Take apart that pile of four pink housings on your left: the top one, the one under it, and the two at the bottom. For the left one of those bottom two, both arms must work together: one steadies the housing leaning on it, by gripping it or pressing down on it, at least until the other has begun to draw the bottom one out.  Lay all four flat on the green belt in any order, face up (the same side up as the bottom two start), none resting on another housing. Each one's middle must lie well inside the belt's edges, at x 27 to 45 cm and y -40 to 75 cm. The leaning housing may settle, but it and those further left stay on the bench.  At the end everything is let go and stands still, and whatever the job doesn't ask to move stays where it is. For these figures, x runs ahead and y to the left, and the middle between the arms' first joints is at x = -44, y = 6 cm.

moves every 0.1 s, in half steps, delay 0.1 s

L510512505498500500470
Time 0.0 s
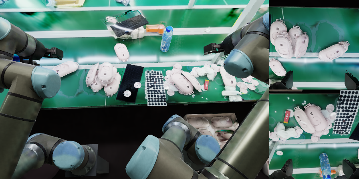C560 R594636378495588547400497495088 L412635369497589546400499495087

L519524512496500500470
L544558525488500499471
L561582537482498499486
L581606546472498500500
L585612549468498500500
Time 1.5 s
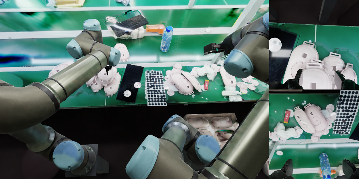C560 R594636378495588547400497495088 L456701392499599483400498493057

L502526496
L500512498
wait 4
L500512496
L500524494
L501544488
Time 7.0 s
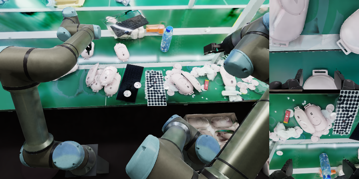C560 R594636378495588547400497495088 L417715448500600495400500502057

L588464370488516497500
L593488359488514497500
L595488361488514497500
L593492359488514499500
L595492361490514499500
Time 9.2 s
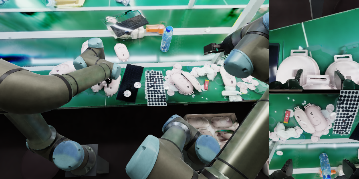C560 R594636378495588547400497495088 L454725387500598479402504522057

hold
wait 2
L500500500500500500460
L500498500500500500460
L500498500500500500460
L500498500500500500460
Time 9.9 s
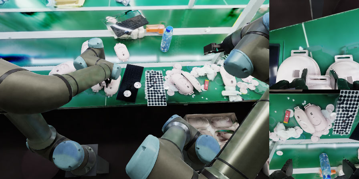C560 R594636378495588547400497495088 L454725387499598479402504522039

L500484502502500500464
L500468502502498500464
L497432514504496500464
L496410528506492500490
L489416567510488501490
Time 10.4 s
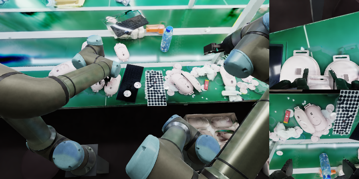C560 R594636378495588547400497495088 L454718388500598480402504520037

L484440599512484501490
L476476633514484501490
L475496644514484501490
L472510652514484503490
L474508652512484503490
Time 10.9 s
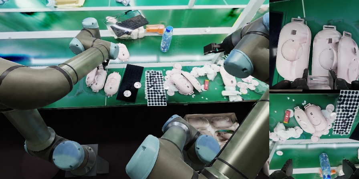C560 R594636378495588547400497495088 L450708413501600490400502509037

L472510652512484501490
L472514652510486501490
L473534638510488501490
L476552625508490503490
L484584579504494500490
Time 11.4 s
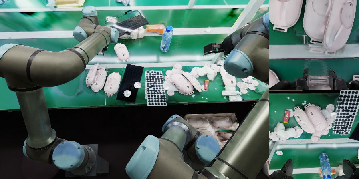C560 R594636378495588547400497495088 L445712447500600499400500498037

L490602545
L495602512
L496590504
L496560500
L496542498
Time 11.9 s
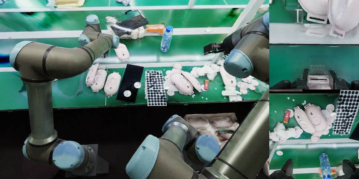C560 R594636378495588547400497495088 L443732455500600500400500496037

L498518500
L498510500
L498504500
hold
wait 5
L500500500500500500517
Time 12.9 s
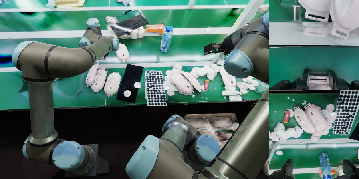C560 R594636378495588547400497495088 L443736455500600500400500496037

L500500500500500500517
L500482500500500500517
L500462500500500500511
L503414490500504500500
L505378482502506500500
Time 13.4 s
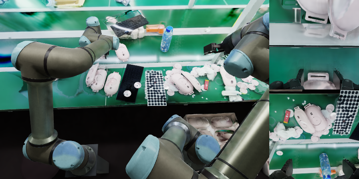C560 R594636378495588547400497495088 L443732454500600499400500497053

L515376441502510500500
L525396408502510500500
L535442364500512500500
L538470348500512500500
L541494337500512500500
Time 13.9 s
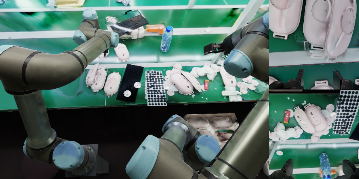C560 R594636378495588547400497495088 L447711436500600500400500504053

L539494338500512500500
L541496339500510500500
L539496338500510500500
L541500339502510500500
L539504338502510500500
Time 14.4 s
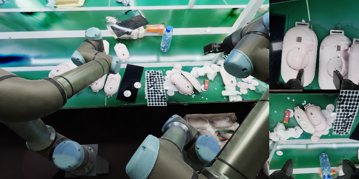C560 R594636378495588547400497495088 L456711399500600500401500513053

L532534366500510500500
L526560392500508500500
L515570441500506500500
L508556469
L502530496
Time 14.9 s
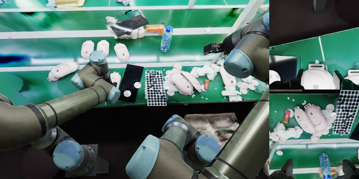C560 R594636378495588547400497495088 L462720374500600500402500519053

L502514496
hold
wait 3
L500510500
L500518500
L500540500
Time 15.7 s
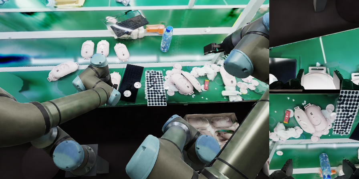C560 R594636378495588547400497495088 L462724373500600500402500519053

L498554500
L498552500
L500538500
L500522500
L500518500
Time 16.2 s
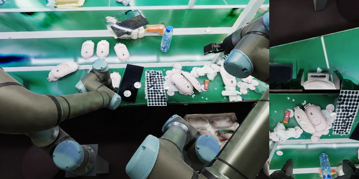C560 R594636378495588547400497495088 L462734373500600500402500519053

L498508500
hold
hold
hold
R485508507500500502460 L500498500500502500460
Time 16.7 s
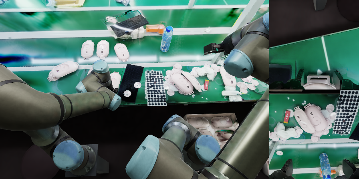C560 R594636378495588547400497495088 L462735373500600500402500519053

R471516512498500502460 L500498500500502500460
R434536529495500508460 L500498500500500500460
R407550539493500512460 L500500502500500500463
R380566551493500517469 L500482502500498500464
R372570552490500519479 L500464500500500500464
